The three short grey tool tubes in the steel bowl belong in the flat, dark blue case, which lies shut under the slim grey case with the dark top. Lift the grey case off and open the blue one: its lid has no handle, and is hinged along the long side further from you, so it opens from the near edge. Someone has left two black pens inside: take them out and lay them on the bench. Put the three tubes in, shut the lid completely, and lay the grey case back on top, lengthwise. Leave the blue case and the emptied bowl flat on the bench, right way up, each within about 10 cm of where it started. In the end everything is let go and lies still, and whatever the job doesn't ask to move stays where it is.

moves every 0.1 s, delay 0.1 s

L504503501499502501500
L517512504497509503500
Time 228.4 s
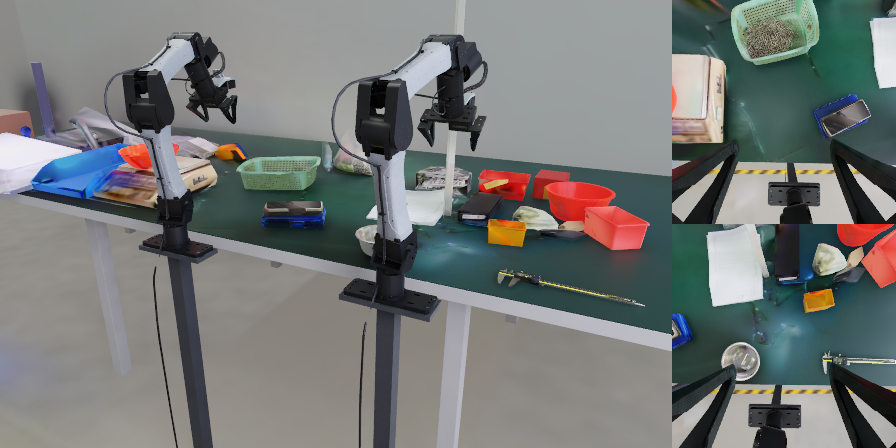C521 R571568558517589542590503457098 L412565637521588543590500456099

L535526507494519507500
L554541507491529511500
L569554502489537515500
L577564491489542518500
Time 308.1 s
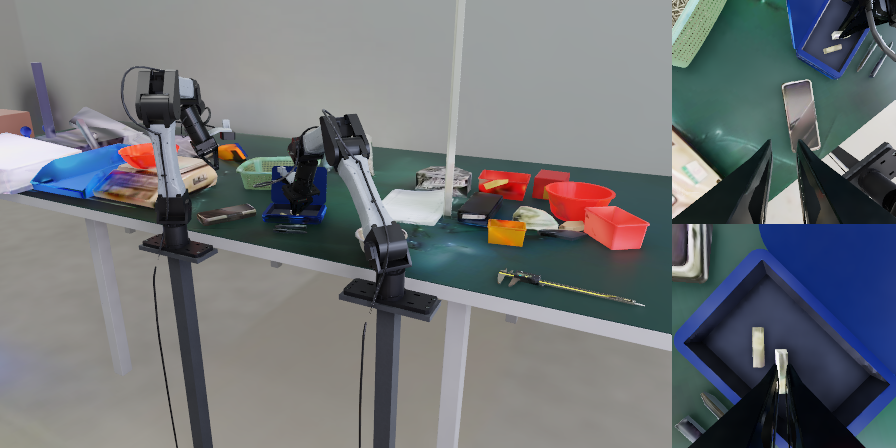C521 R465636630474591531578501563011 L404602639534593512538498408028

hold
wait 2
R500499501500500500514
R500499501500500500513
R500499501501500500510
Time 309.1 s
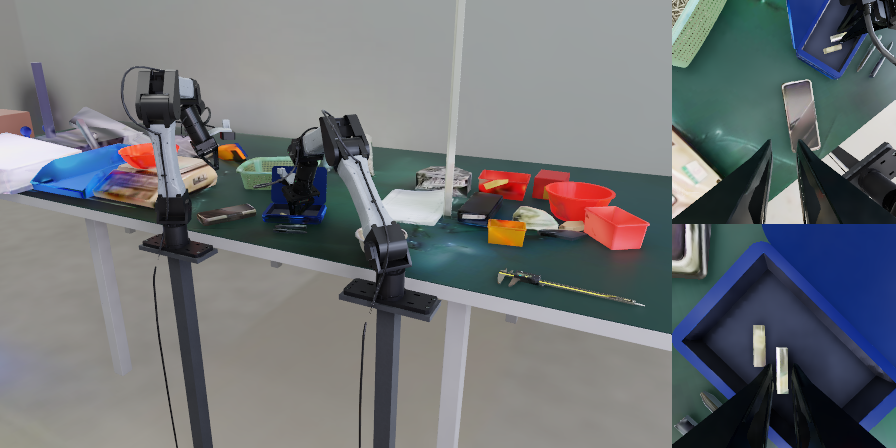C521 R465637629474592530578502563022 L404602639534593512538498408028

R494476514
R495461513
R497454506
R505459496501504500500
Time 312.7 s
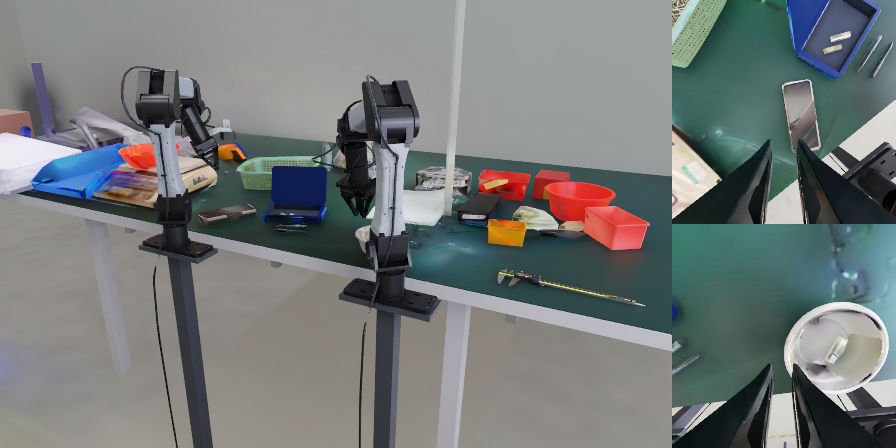C521 R517618574507598517578505438022 L404602639534593512538498408028

R532498472498522497500
R530499474498520497500
R527500478499519497505
R525502478499519497505
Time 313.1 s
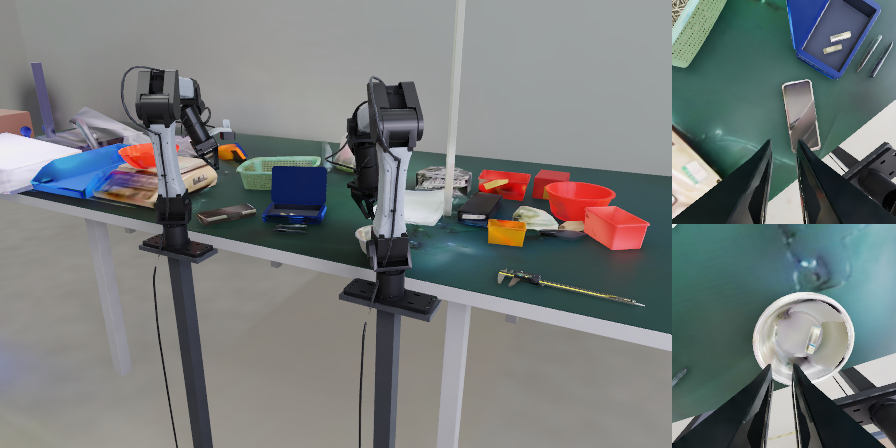C521 R524618567510599512566503425023 L404602639534593512538498408028

R525503477498519497500
R520502482499515497500
R517505486500510497500
R514507488500507497500
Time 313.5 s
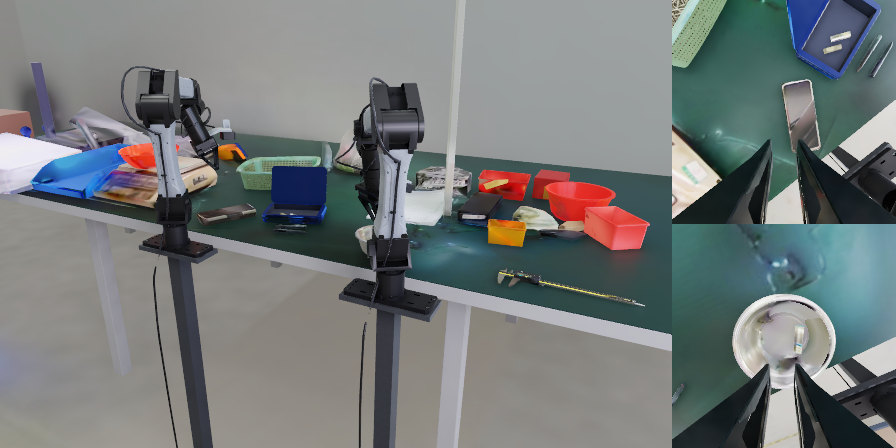C521 R528619563511599509555502416027 L404602639534593512538498408028

R514508488500505497500
R513507491501504497500
R513507491501504497500
R512507492501503497500
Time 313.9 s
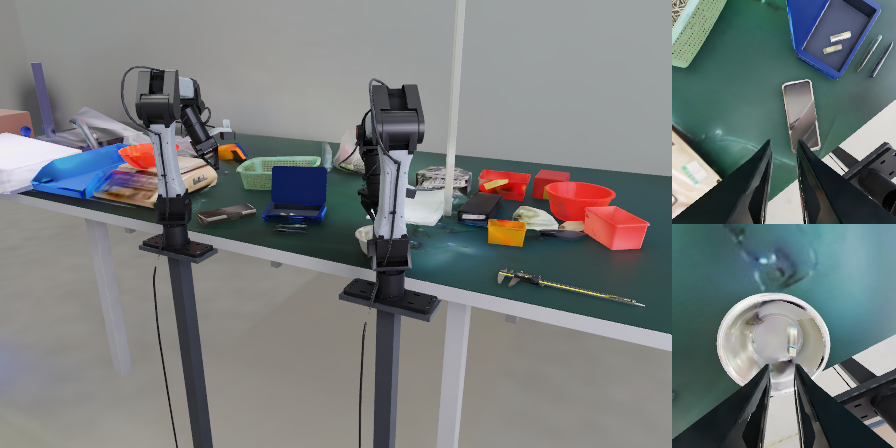C521 R530622561511599508552501415027 L404602639534593512538498408028

R512506492500503497500
R511503493500503497500
R510501494501503497500
R509501494501502497500
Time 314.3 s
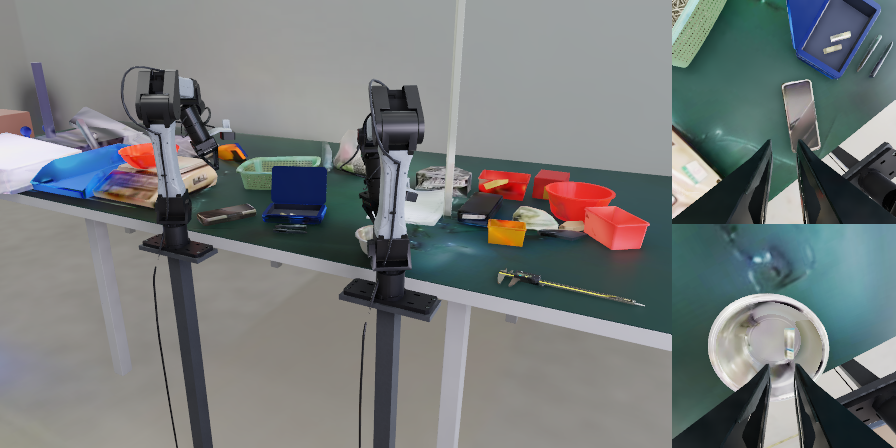C521 R531624560511599507551501414027 L404602639534593512538498408028

R509500494501502497500
R509499494501502497500
R509499495501502497500
R508499496501502497500
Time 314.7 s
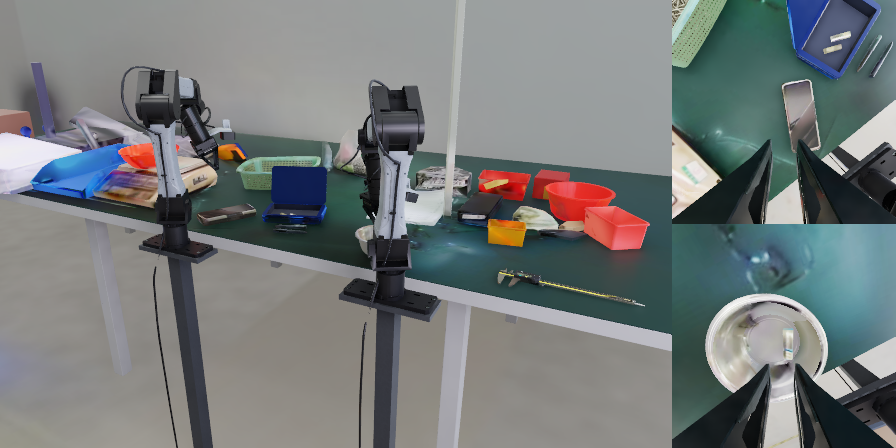C521 R531624560512599508551501414027 L404602639534593512538498408028

R506500497
R504500498
hold
hold
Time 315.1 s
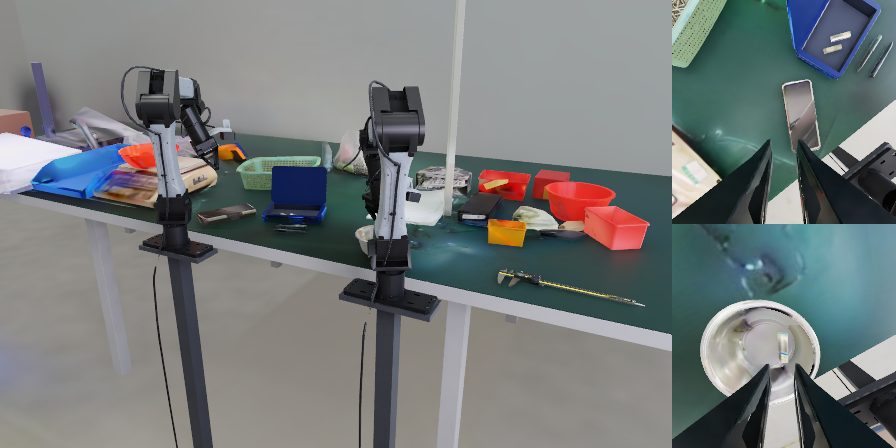C521 R533624559514599508550500413027 L404602639534593512538498408028

hold
hold
R499508499
R499515497
R500522496
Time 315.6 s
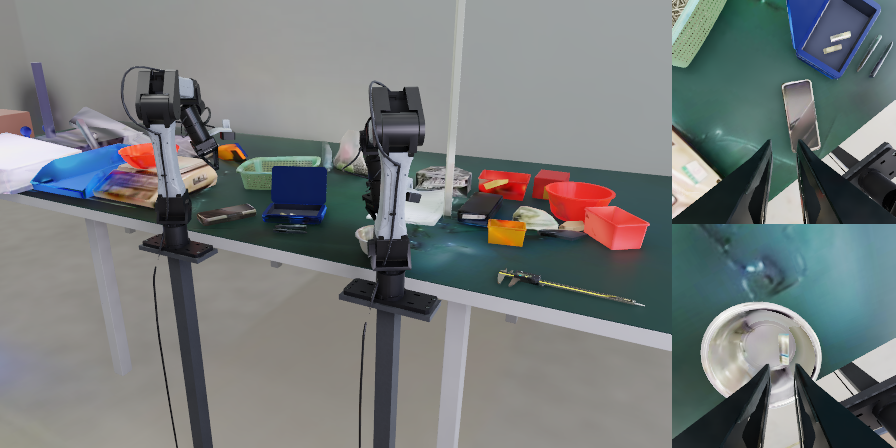C521 R533625559514599509550501413027 L404602639534593512538498408028

R499522497
R499520498
R500516497496500500500
R500516497496500500500
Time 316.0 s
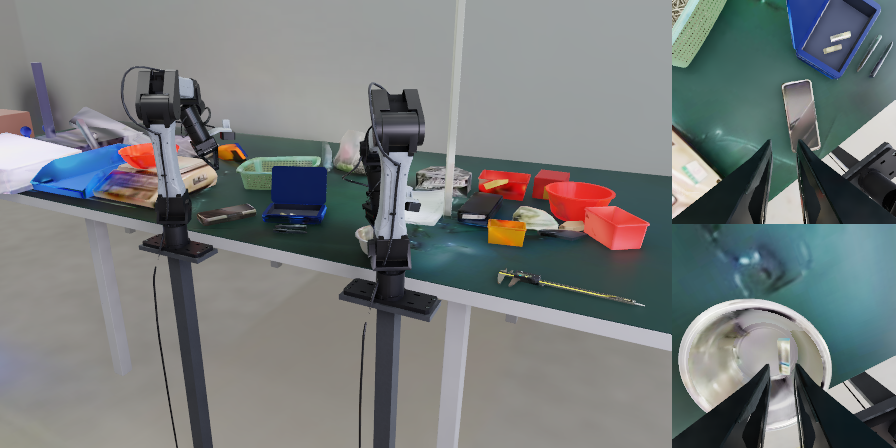C521 R533631559514598511550503413027 L404602639534593512538498408028

R499514499
R499514498
R500514498497500500500
R500514498497500500500
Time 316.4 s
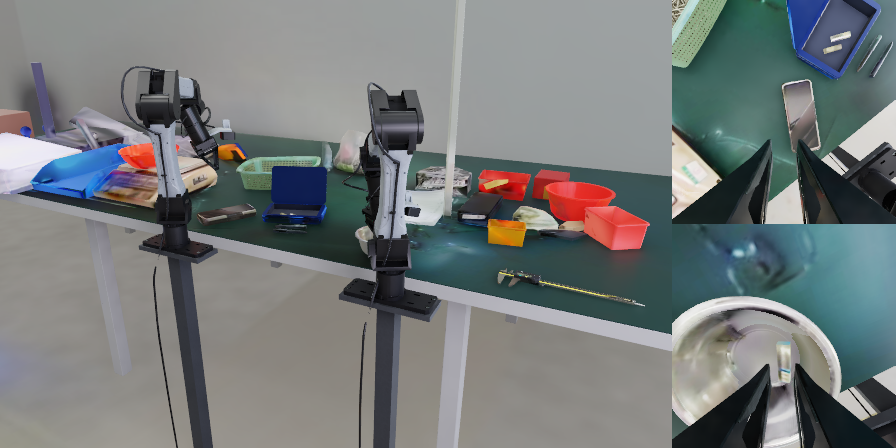C521 R533634559514598511550502413027 L404602639534593512538498408028

R500514498497500500500
R500511498497500500500
R500508497497500500500
R500506497497500500500
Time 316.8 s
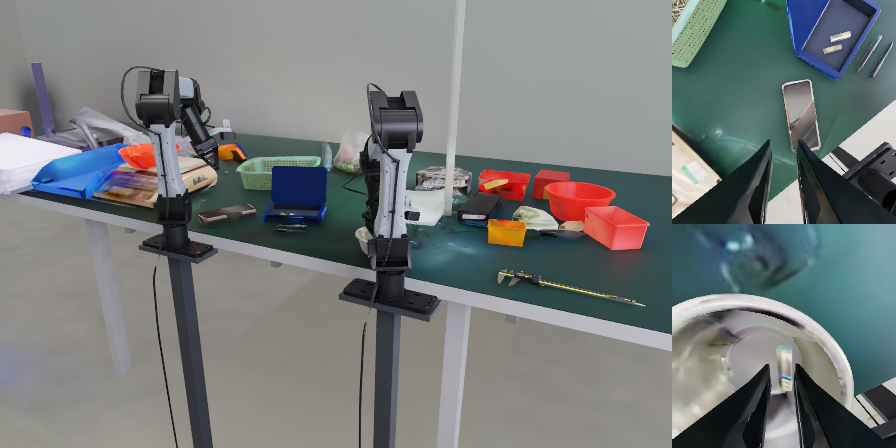C521 R533637559514598511549502413027 L404602639534593512538498408028

R500505497
R500505498
R499505498
R500504498
hold
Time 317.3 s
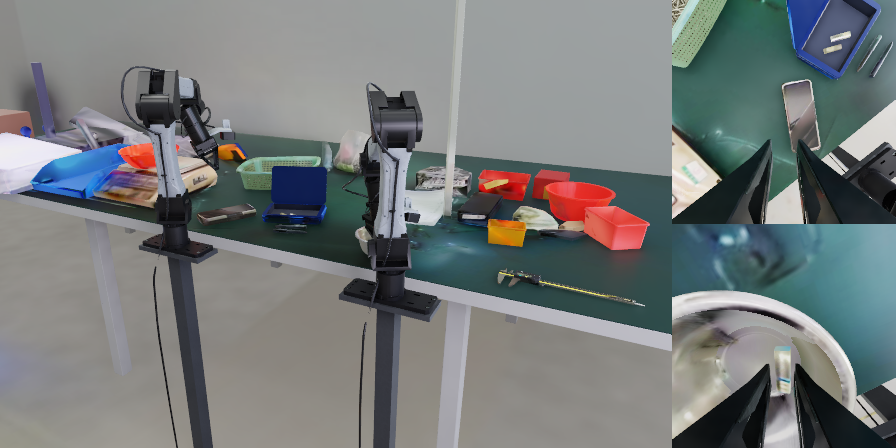C521 R533638559514599509549501413027 L404602639534593512538498408028

hold
hold
R499500500500500500473
R499500500500500500473
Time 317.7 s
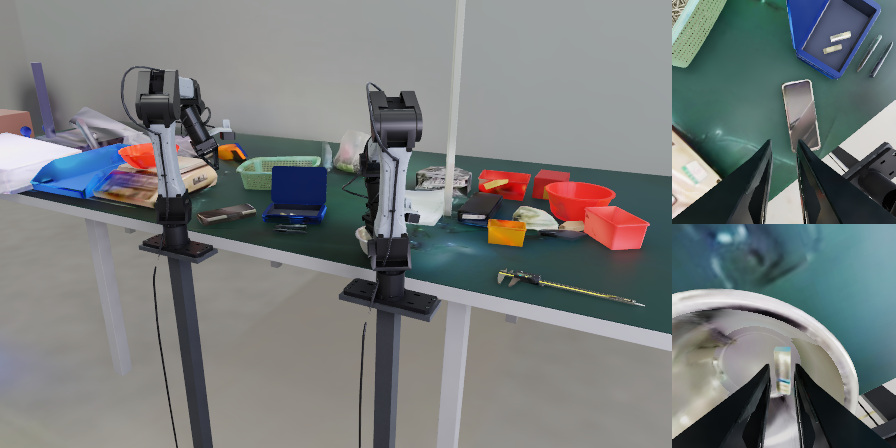C521 R533638559514599508549500413021 L404602639534593512538498408028

R500500500500500500486
R500500500500500500486
R499500500500500500486
R499489507
R499479514
R497459518
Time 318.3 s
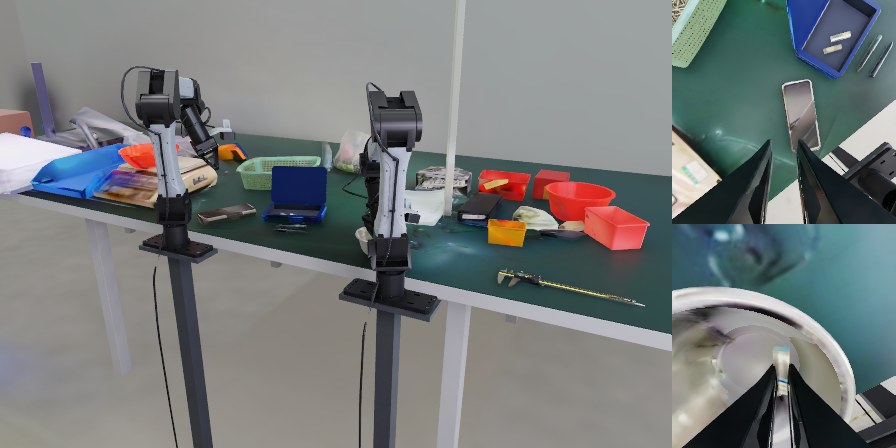C521 R533638558514599506549498413014 L404602639534593512538498408028

R496443520504500500490
R493444520506498500490
R490448524508497501490
R483464529508489501490
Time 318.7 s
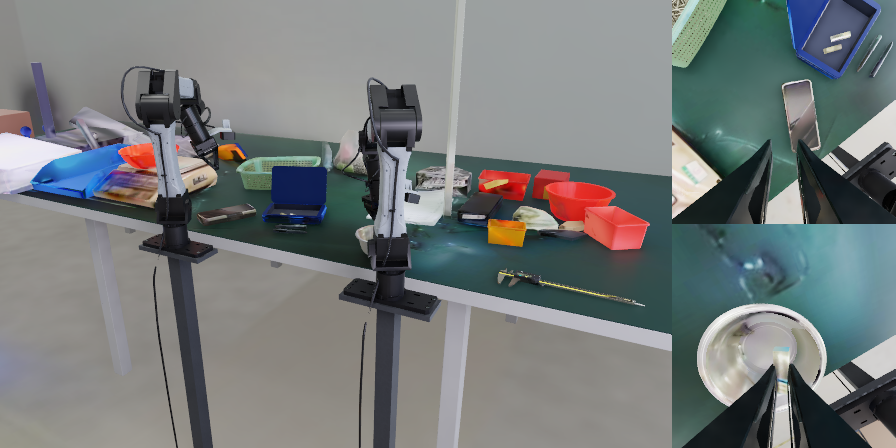C521 R533624561515599503550495413014 L404602639534593512538498408028

R477476532508482501490
R473488534506476500490
R471494535504473500490
R469494538505472500490
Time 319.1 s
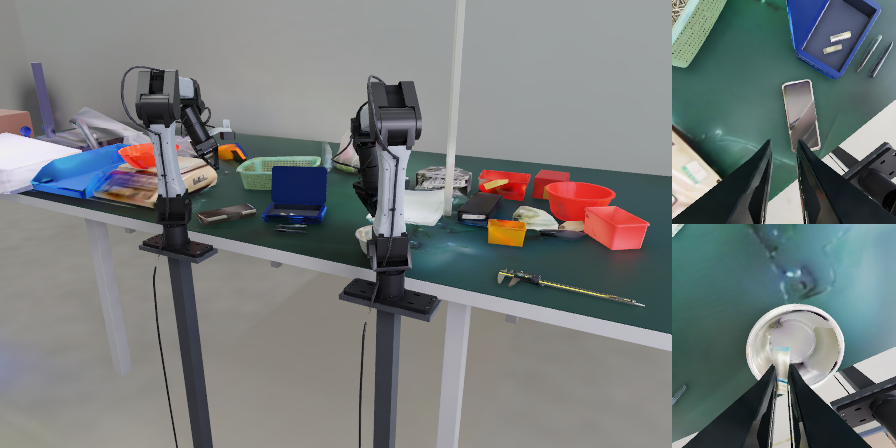C521 R527619570513599510562500422014 L404602639534593512538498408028

R468494538505471500490
R467494538505470501490
R466494538505470501490
R465494537504470501490
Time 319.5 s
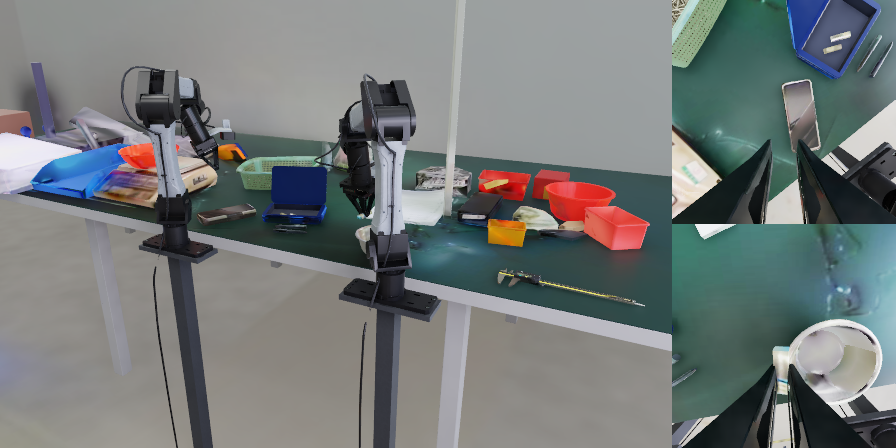C521 R519620581511598516581501441014 L404602639534593512538498408028

R464494537504469501490
R463494537505469502490
R463494537505469502490
R462494536504469502490
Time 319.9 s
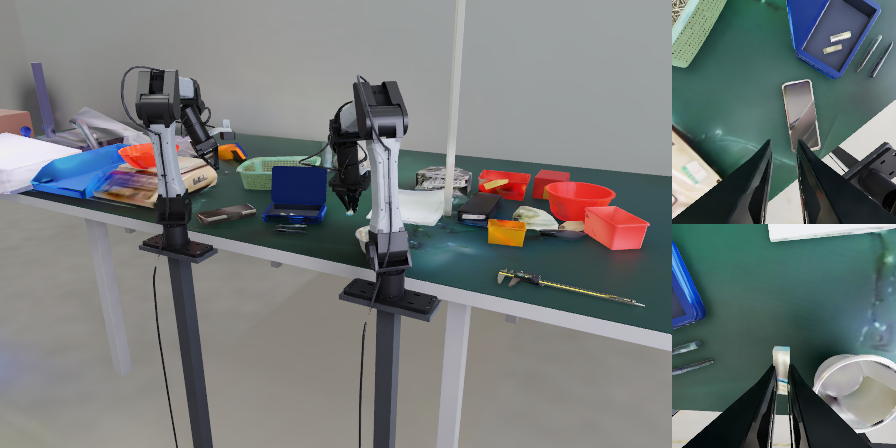C521 R510621592506598521594501465014 L404602639534593512538498408028

R462494536504469502490
R461494536505468502490
R460494536505468503490
R460494535505468503490
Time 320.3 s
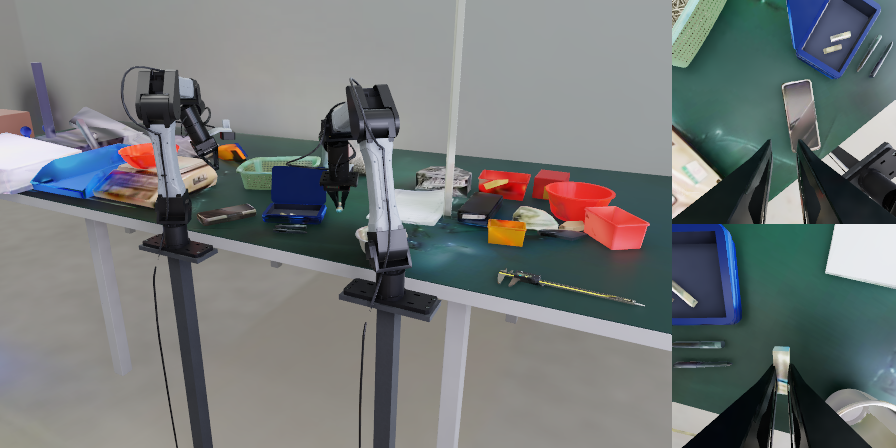C521 R501621603501597524600501492014 L404602639534593512538498408028

R459494535504468503490
R459494534504468502490
R459495533504468502490
R459496531504468502490
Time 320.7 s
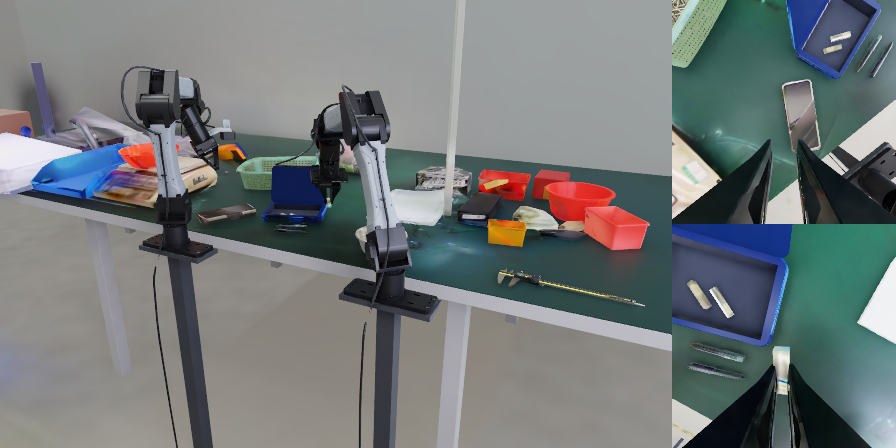C521 R491622615493596527598501520014 L404602639534593512538498408028

R460497530504468502490
R462500526504467503490
R465504522504467503490
R470512515502475503490
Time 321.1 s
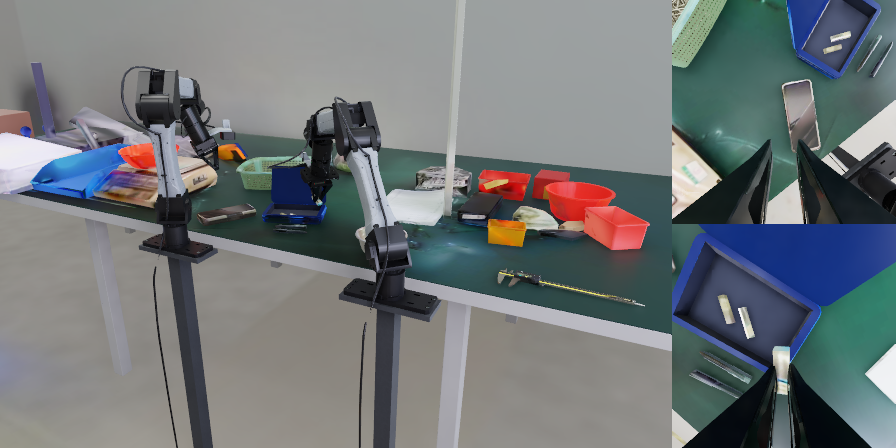C521 R482624625486596526589500546014 L404602639534593512538498408028

R475516510502482503490
R478516506501488503490
R480508505502491504490
R483506502501494504490
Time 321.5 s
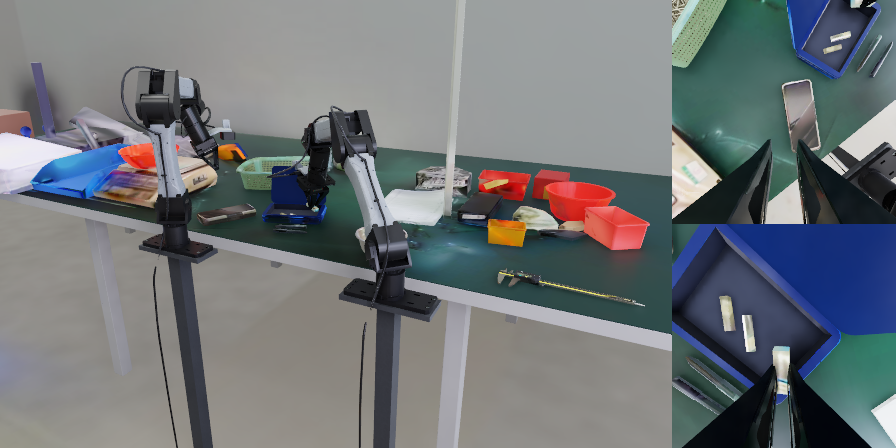C521 R479631628483596524581499559014 L404602639534593512538498408028

R484505501501495504490
R486508498500495503490
R487512496499496503490
R488514494498496503490
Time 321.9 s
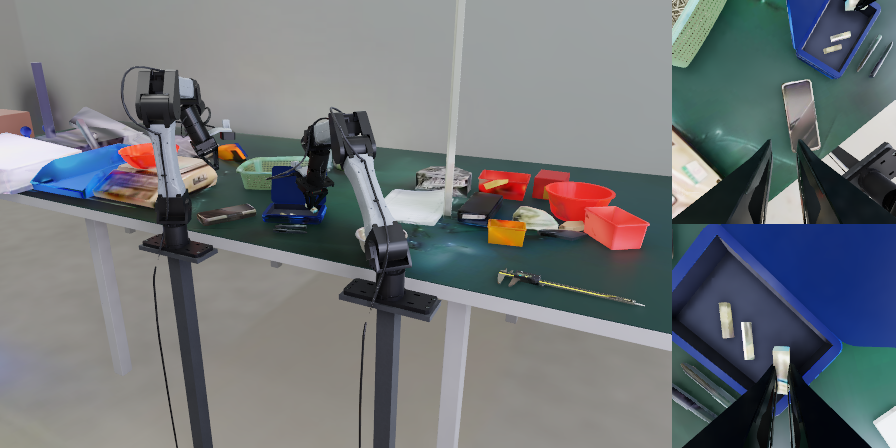C521 R478632630482595526580498560014 L404602639534593512538498408028

R488514494498496503490
R488513494498496503490
R488512494498496503490
R488509494498496503490
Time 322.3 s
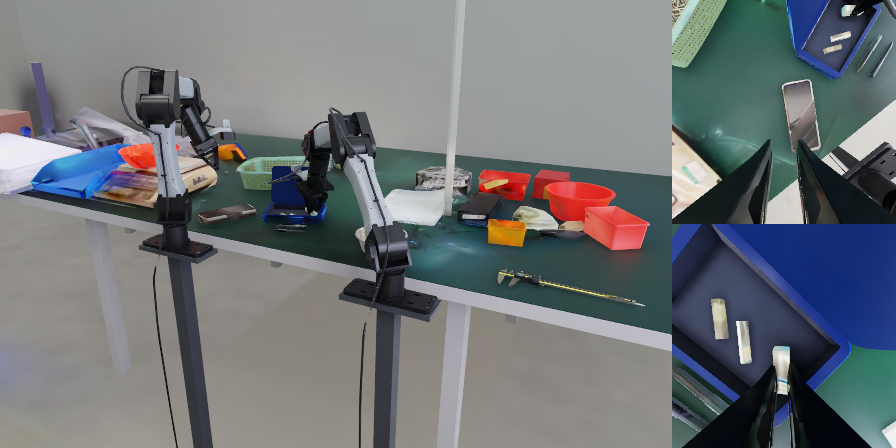C521 R478635630482595526580498560014 L404602639534593512538498408028

R488507494498496503490
R488505495498496503490
R488505495498496503490
R488504495499496503490
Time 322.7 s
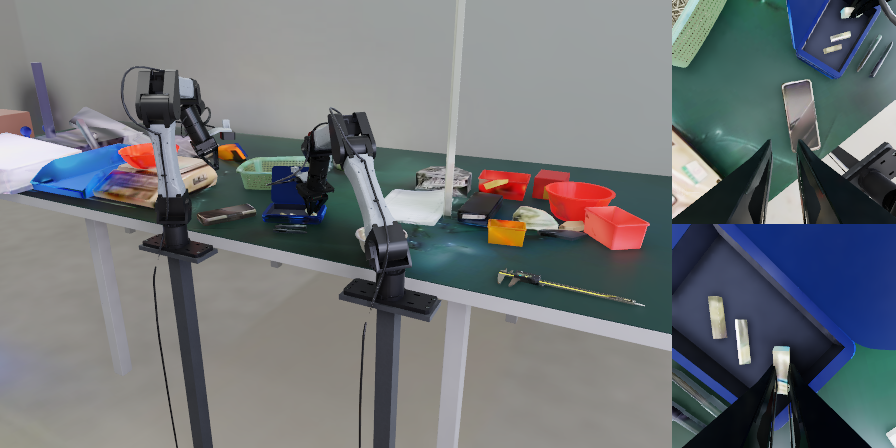C521 R478636630482595526580499560014 L404602639534593512538498408028

R488504495499496503490
R489503495499497502490
R492502497499498501490
R496501499
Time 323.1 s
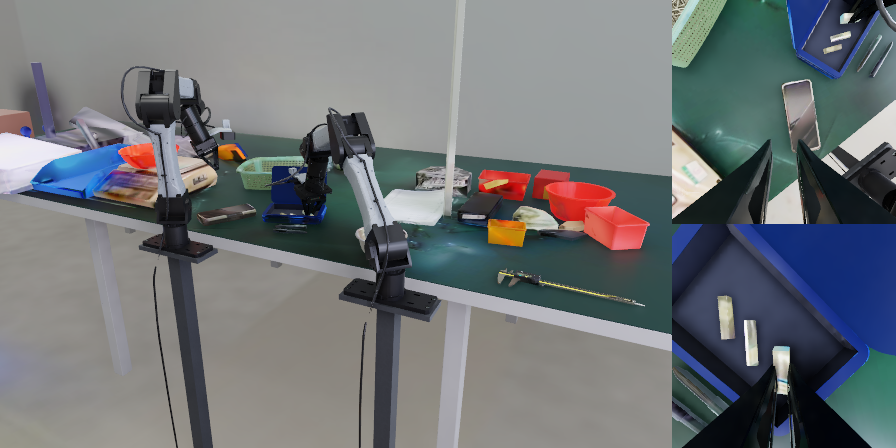C521 R475637628480595525578501562014 L404602639534593512538498408028

hold
R501498502
R501498502
R501498502
R501498502
R501498502
R501498502
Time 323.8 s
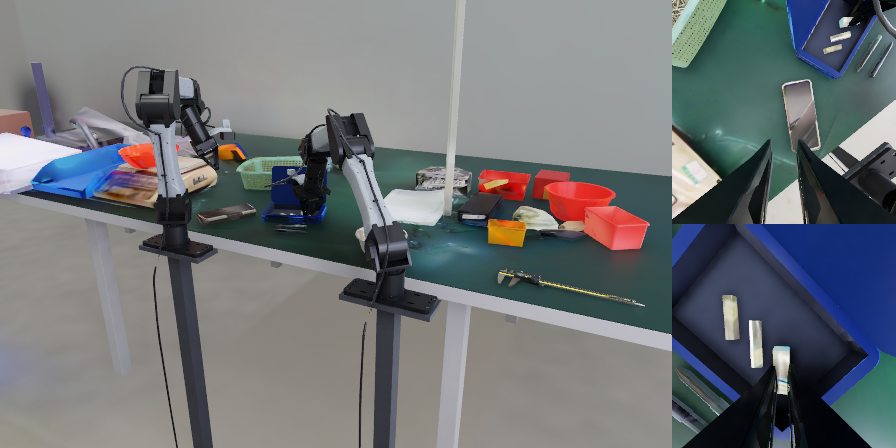C521 R475637628479595524578501563014 L404602639534593512538498408028

R501498502
R501498501
R501498501
R501498501500500500514
R501498501501500500513
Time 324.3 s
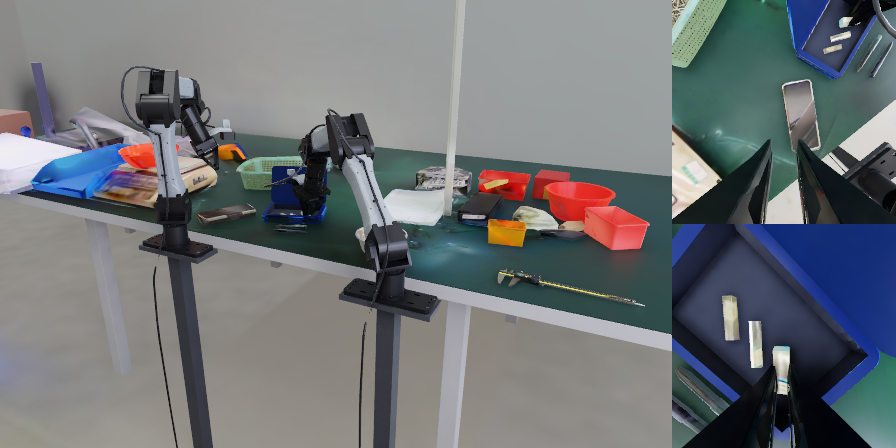C521 R475637628479595524578501563015 L404602639534593512538498408028

R501498501501500500511
R501499501
hold
hold
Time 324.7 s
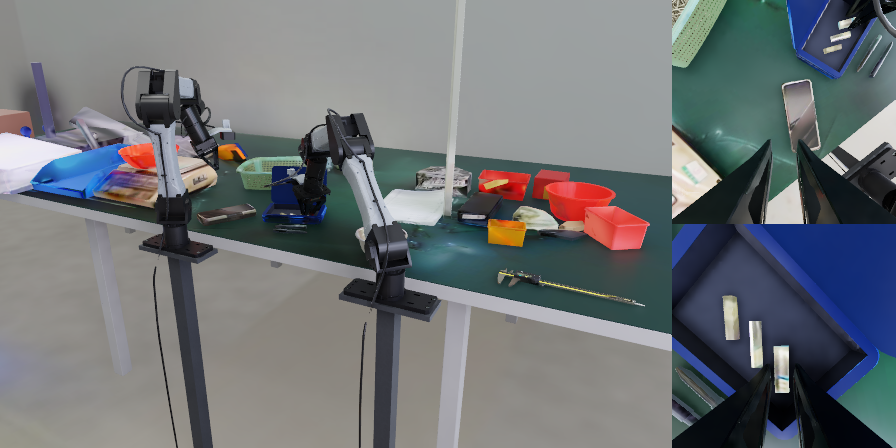C521 R475637628479595524578501563026 L404602639534593512538498408028

R498490507
R495480513
R496467512
R500462506
R509462499
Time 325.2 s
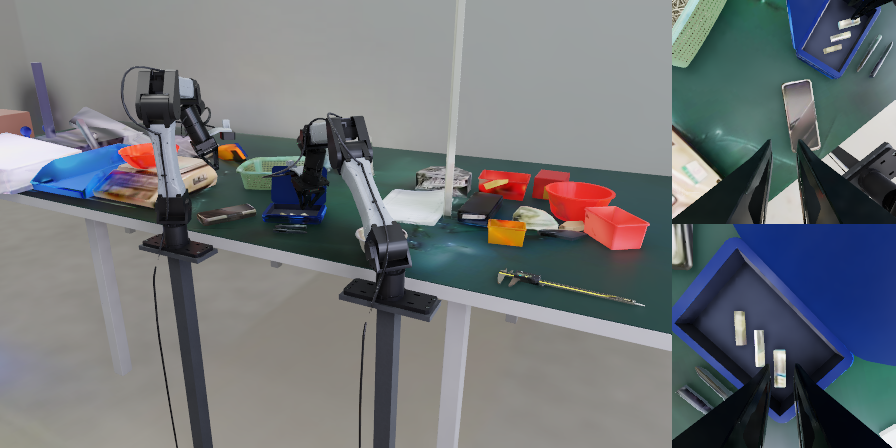C521 R474629631479595524578501563026 L404602639534593512538498408028

R515464496501498501500
R526469493501496501500 L512500505501504500500
R535464493503495502500 L523500510502507500500
R540461490504495503500 L534500516504510500492
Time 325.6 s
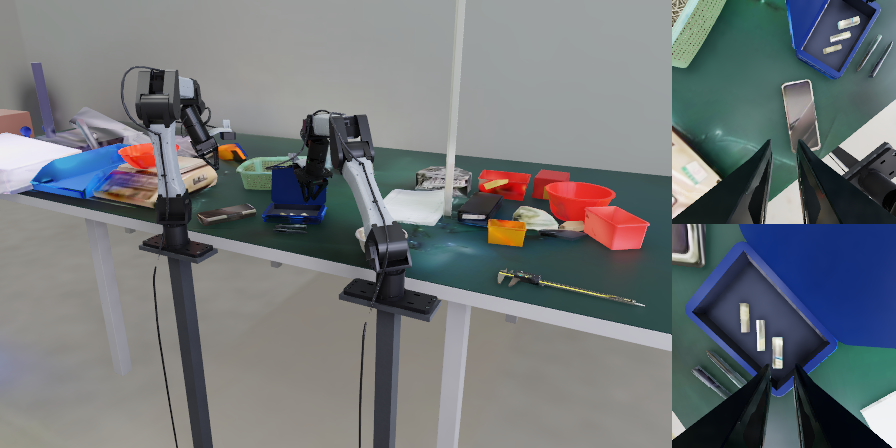C521 R478624629480596521576502565026 L405602639534593512537498407028

R539464487504494503500 L540498521505510500492
R537470486503493503500 L541497522505510500495
R524479489502493502500 L528497516503506500500
R524481488502493502500 L528497516503506500494
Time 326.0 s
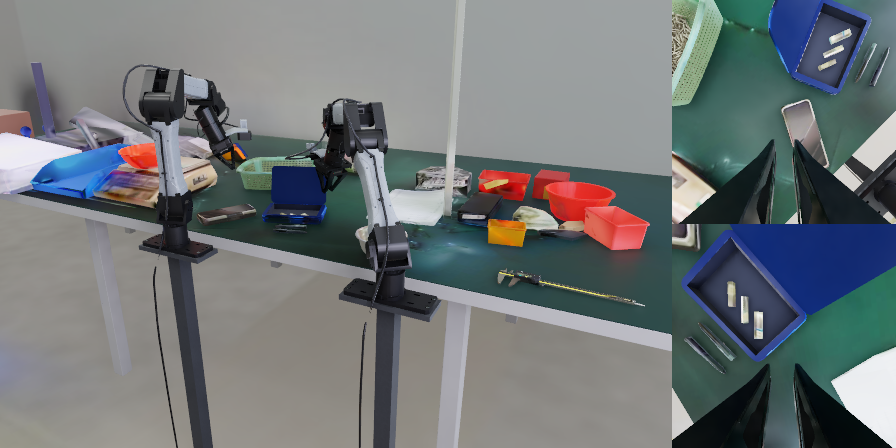C521 R492616627478595522574502567026 L417603645536593511524502403021

R528481485502493502500 L533496518504508500494
R536477483502493503500 L541497522505510500500
R528476488503494503500 L530498516504507500500
R528477487503494502500 L529498516504507500495
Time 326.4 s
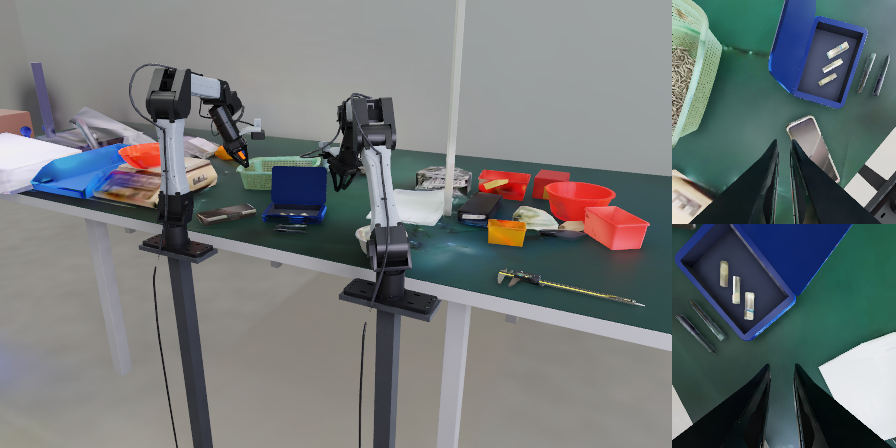C521 R502614624476595521571502571026 L427603650538592509514504401015

R528479484502493502500 L533496518505508500495
R532480481501492502500 L542497521505510499500
R526480486502494502500 L531499515504508500500
R526480486502494502540 L530499515504508500500
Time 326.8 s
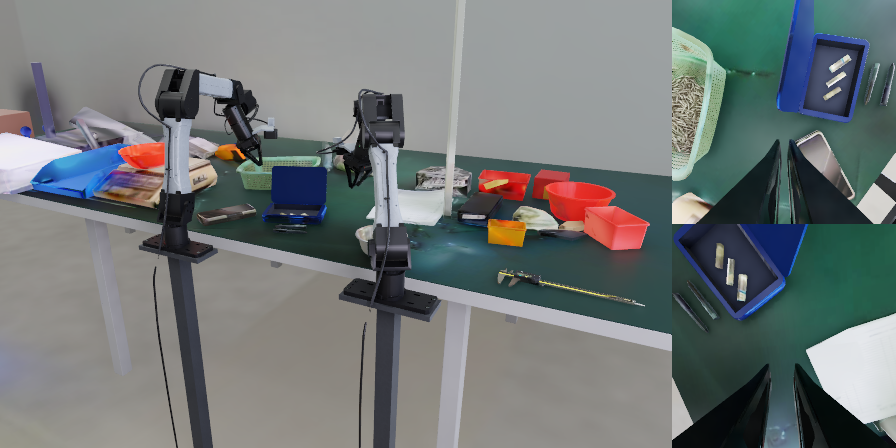C521 R512611622475595520567502574026 L438603655539592509505507400011

R524481484502493503540 L531497516505508500500
R523480485502493503540 L533497517505509500500
R523479487503494503533 L529499513504509500500
R515480489503495502522 L522499511503507500500
